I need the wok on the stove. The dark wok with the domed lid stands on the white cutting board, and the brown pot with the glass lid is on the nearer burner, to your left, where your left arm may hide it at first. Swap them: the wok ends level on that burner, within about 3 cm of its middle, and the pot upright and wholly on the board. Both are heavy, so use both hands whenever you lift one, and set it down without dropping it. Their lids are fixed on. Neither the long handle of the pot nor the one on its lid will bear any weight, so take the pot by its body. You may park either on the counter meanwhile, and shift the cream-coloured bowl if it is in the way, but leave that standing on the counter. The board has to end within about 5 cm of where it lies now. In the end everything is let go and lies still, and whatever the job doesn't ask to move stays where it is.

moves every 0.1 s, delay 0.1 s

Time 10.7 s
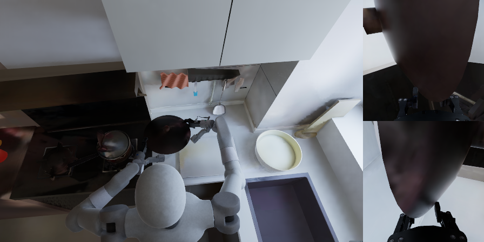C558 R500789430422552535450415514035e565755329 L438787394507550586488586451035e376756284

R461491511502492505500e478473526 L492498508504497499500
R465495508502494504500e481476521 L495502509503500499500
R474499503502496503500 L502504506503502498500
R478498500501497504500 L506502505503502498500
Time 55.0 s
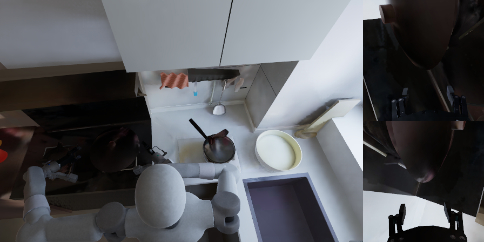C558 R439772378445550567462414533070e554757331 L341772371545550574467586462070e359712267

hold
hold
hold
hold
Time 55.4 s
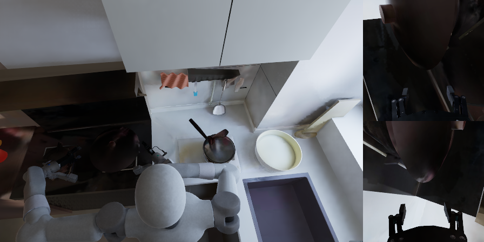C558 R439772378445550567462414533070e554757331 L341772371545550574467586462070e359712267

done
